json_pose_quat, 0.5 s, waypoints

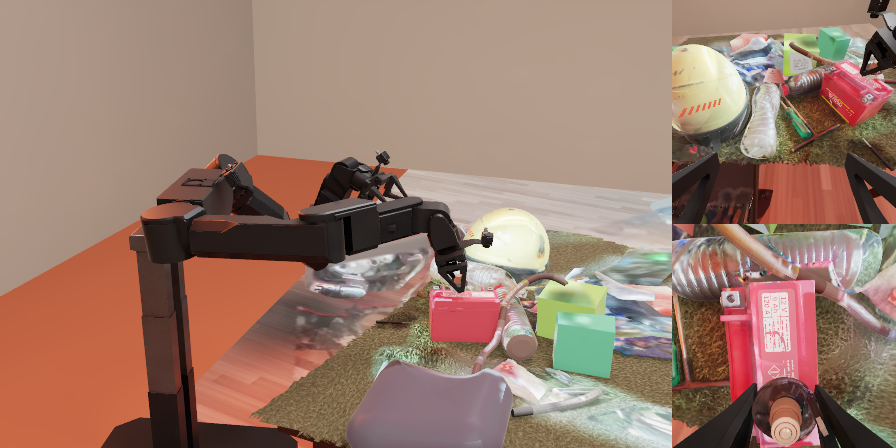R 758 -108 137, 34 0 -94, 2 -100 0, 43. L 594 192 228, 84 -34 -42, -38 -92 0, 99. Base. Camera 675 -1691 853, -12 93 -34, 99 13 0
{"right": {"position": [0.758, -0.108, 0.137], "rotation": [0.000, -0.985, -0.008, -0.172], "gripper": 0.043}, "left": {"position": [0.594, 0.192, 0.228], "rotation": [0.103, 0.826, -0.165, 0.530], "gripper": 0.099}, "base": [0.000, 0.000, 0.000]}

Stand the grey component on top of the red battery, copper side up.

{"right": {"position": [0.760, -0.109, 0.131], "rotation": [0.000, -0.984, -0.007, -0.177], "gripper": 0.028}, "left": {"rotation": [0.102, 0.826, -0.164, 0.530]}}
